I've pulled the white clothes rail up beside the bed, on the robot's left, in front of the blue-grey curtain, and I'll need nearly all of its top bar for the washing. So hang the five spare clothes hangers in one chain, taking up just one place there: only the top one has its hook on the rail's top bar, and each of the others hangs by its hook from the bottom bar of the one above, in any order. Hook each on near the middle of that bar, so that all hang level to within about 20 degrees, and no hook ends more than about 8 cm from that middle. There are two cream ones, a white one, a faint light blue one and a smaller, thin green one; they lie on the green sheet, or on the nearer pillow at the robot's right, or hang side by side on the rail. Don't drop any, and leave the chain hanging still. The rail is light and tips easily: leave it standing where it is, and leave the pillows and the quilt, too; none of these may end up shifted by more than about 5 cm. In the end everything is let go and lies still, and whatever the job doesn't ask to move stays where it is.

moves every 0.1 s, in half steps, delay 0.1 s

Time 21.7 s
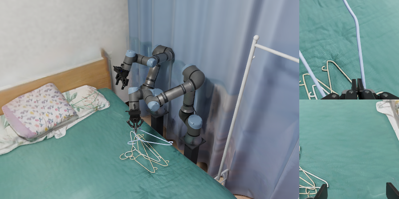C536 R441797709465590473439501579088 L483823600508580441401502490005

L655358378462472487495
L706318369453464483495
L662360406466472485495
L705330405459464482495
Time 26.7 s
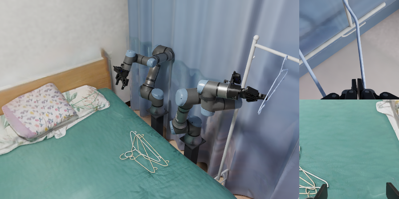C536 R441797709465590473439501579088 L646674501587488453465418455005

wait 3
L508498506
L518494513
L518494513
L524490518
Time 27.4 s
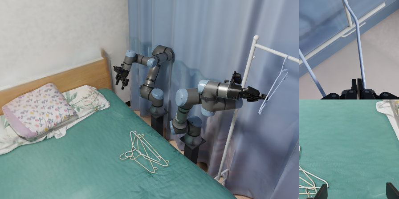C536 R441797709465590473439501579088 L647673501587488452465418456005

L527488520
L532486521
L535486523
L537486525498500499495
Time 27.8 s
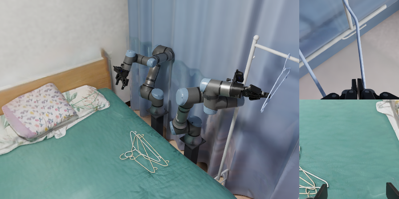C536 R441797709465590473439501579088 L650672503587488452465418456005

L537486527
L536486529
L536488532
L535490533
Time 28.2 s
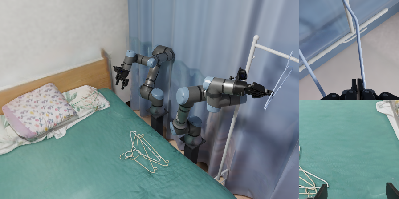C536 R441797709465590473439501579088 L654670506587488452464418456005

L534494535
L533496537
L530500537
L529504539
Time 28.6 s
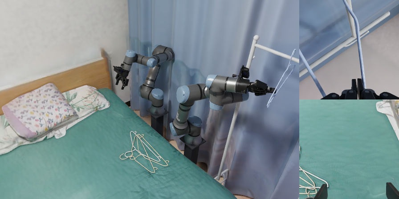C536 R441797709465590473439501579088 L659670510587487452464418456005

L529508539
L527514537
L524520535
L522526531
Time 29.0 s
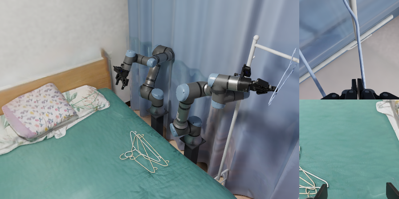C536 R441797709465590473439501579088 L662670514587487452464418456005

L520532527
L515536524
L513540520
L509532514
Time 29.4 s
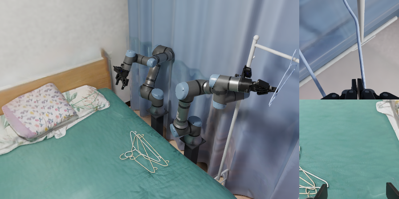C536 R441797709465590473439501579088 L664674517587487452464418456005

L506532512
L506532509
L504528508
L502526507
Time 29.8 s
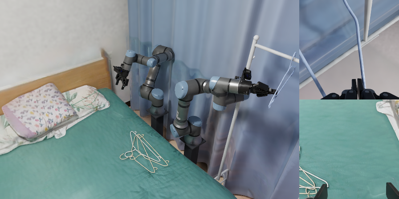C536 R441797709465590473439501579088 L665678518587487452464418456005

L502524507
L501520506
L501516506
L502512504
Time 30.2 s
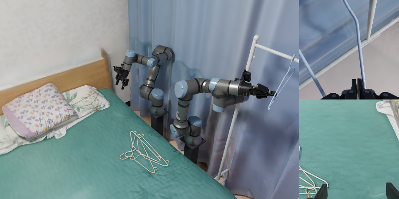C536 R441797709465590473439501579088 L666681519587487452464418456005

L500508503
L500504503498500499525
L500502503498500499525
L500502503498500499525
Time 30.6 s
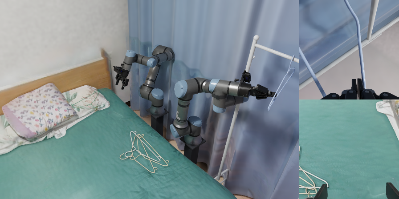C536 R441797709465590473439501579088 L666682519587487452464418456005

L500500503500500500525
L500500503500500500518
hold
hold
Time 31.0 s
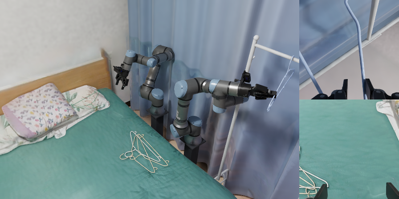C536 R441797709465590473439501579088 L666682519587487452464417457030

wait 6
L495500504
L491502506
L487502508
L483502510
L483502510
L483502510
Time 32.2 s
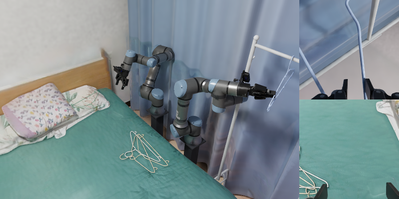C536 R441797709465590473439501579088 L665682520587487452464417457030

L484502508
L484502508
L487500508
L488500506
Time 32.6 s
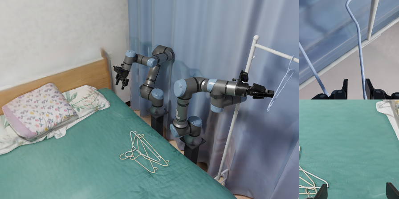C536 R441797709465590473439501579088 L663683521587487452464417457030

L488500506
L491500506
L491502506
L491502506
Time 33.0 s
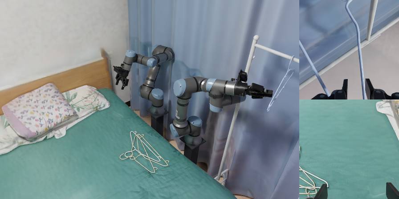C536 R441797709465590473439501579088 L662683522587487452464417457030

L491502506
L491500506
L491500506
L492500504
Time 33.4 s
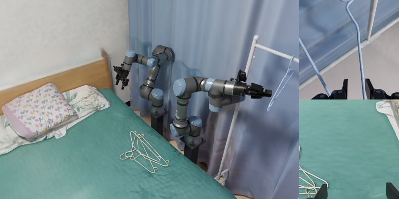C536 R441797709465590473439501579088 L661683522587487452464417457030

L492500504
L492502504
L492502504
L493500502
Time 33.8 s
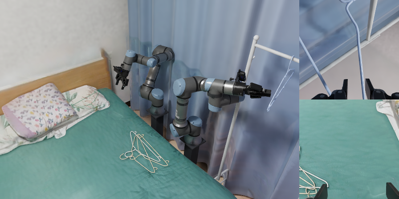C536 R441797709465590473439501579088 L660683523587487452464417457030

L494500501
L496500502
hold
hold
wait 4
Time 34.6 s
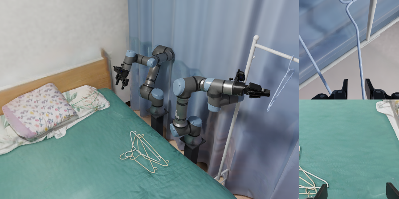C536 R441797709465590473439501579088 L660683523587487452464417457030

R499502492502496501500
R495506466506488499500
R492514427510474500500
R489526377517456500500
R490542326523438499500
R497562276530420500500
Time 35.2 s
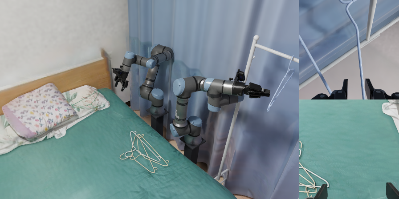C536 R440799702468591473432498573088 L660683523587487452464417457030

R510588234534404501500
R513574284527422500500
R529598260530412500500
R551624239531404498500
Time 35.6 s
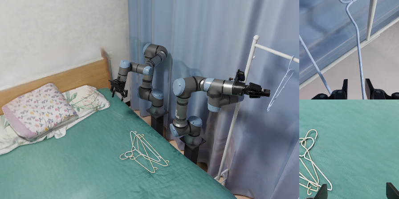C536 R440807674477594476411490545088 L660683523587487452464417457030

R547606289526422499500
R569636262527410497500
R557606326518434499500
R583640297521420498500
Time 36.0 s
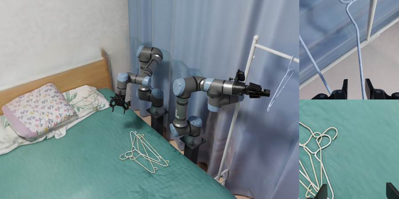C536 R445821647485597480401487510088 L660683523587487452464417457030

R611674279524408498500
R596648320521424498500
R622678309524414498500
R593634365517438497500
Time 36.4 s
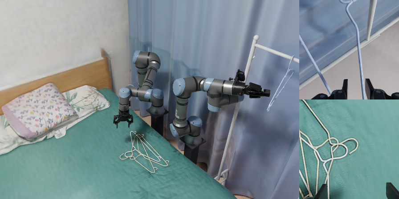C536 R456838623492599486404489476088 L660683523587487452464417457030

R614662356520428497500
R632684356520424497500
R609650387515438496500
R618662391515436496500
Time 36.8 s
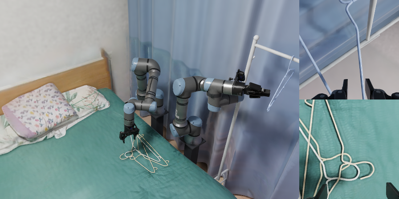C536 R469857605496600492415493448088 L660683523587487452464417457030

R617658405515440496500
R611648418514444495500
R591622438511454496500
R563584459507468498500
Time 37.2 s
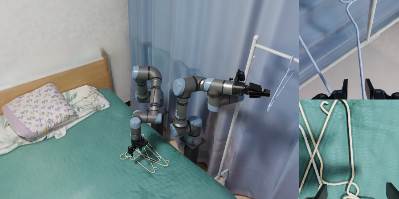C536 R482876594499600498431498428088 L660683523587487452464417457030

R538550476504482498500
R520528487503490500500
R510514493
R505506496
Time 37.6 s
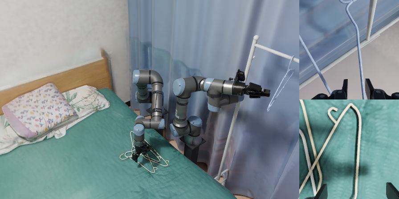C536 R488884590500600500438500421088 L660683523587487452464417457030

R504504498
hold
hold
hold
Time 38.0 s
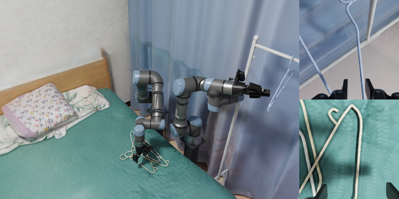C536 R489884589500600501439501421088 L660683523587487452464417457030

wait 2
R499506502500500500460
R499514502500500500460
R499522502500500500460
R499528502
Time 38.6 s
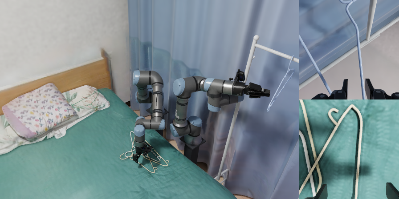C536 R489885589500600501439501421084 L660683523587487452464417457030

R498530503500498500460
R499532504500498500466
R499532504500498500481
R499532504500498500483
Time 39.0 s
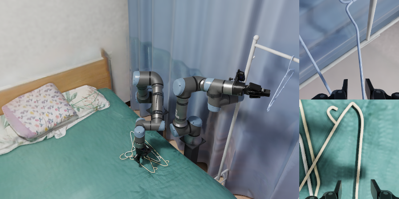C536 R489888589500600501439500420046 L660683523587487452464417457030

R498536503500498500485
R499540502500500500494
R499540502
R499538502
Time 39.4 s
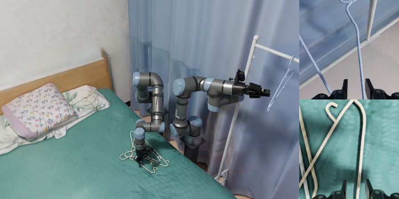C536 R489892590500600500440500420030 L660683523587487452464417457030

R499532502
R499528502
R499520502
R499516502
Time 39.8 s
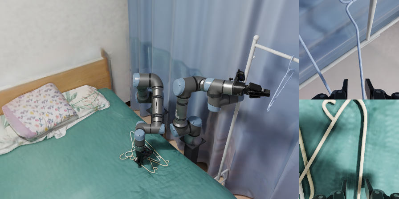C536 R489896590500600500440500420030 L660683523587487452464417457030

R499512502500500500470
R499508502500500500470
R499506502500500500470
R499504502
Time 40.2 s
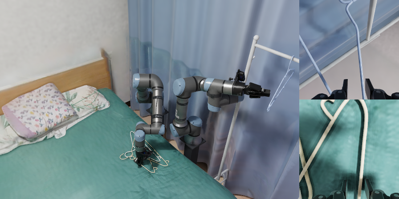C536 R489897590500600500440500420027 L660683523587487452464417457030

R499502502500500500477
R499502502500500500493
R499500502500500500495
R499500502500500500495
